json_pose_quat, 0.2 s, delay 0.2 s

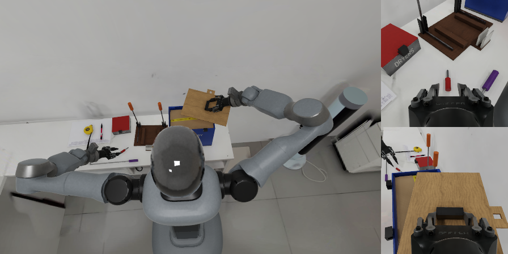R 533 -157 319, 32 69 -65, 94 -31 14, 56. L 381 438 46, 44 -50 -75, -74 -67 0, 39. Camera -182 -24 1323, 49 -2 -87, -4 -100 0
{"right": {"position": [0.533, -0.157, 0.319], "rotation": [0.190, -0.719, -0.557, -0.370], "gripper": 0.056}, "left": {"position": [0.381, 0.438, 0.046], "rotation": [0.146, 0.854, -0.380, 0.324], "gripper": 0.039}}

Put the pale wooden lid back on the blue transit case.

{"right": {"position": [0.532, -0.105, 0.320], "rotation": [0.208, -0.678, -0.616, -0.343], "gripper": 0.016}, "left": {"position": [0.380, 0.438, 0.046]}}
